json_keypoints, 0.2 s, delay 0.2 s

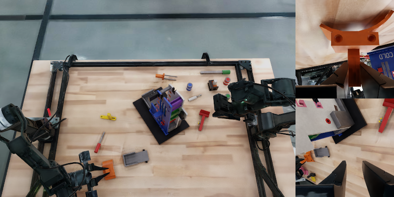R 9 -236 219, 2 58 -82, -3 -82 -58, 19. L -159 186 55, 30 -82 -49, 95 23 19, 13. Camera -310 11 1041, 43 1 -90, 0 -100 -1
{"right": {"points": [6.9, -305.4, 316.7, 10.1, -220.1, 230.1, 8.7, -252.1, 207.4]}, "left": {"points": [-195.2, 284.5, 113.1, -143.8, 189.9, 57.7, -175.0, 182.2, 51.5]}}

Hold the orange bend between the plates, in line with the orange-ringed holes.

{"right": {"points": [4.1, -296.5, 314.5, 4.4, -202.8, 234.3, 5.4, -248.7, 200.8]}, "left": {"points": [-194.6, 285.2, 112.7, -131.7, 193.8, 58.9, -185.8, 180.6, 48.0]}}
